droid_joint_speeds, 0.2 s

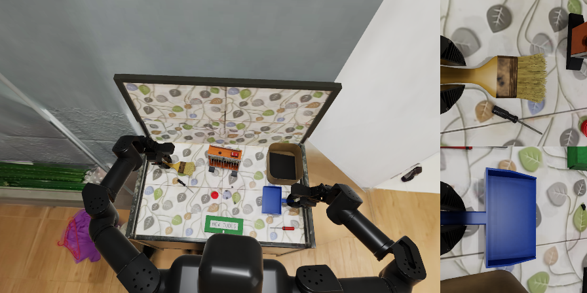R joints -51 -83 68 -116 -24 25 56, 370 -296 58, 3 42 -91, 100 -7 0, 18. L joints -79 52 -89 -64 16 1 -74, 529 317 60, -5 -34 -94, -99 12 1, 24. Camera 51 26 1262, 44 2 -90, 5 -100 0

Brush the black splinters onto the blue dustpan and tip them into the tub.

[-0.02, 0.03, -0.01, -0.22, -0.08, 0.37, -0.15, 1.00, -0.05, 0.08, -0.01, -0.37, -0.07, 0.32, 0.06, 1.00]
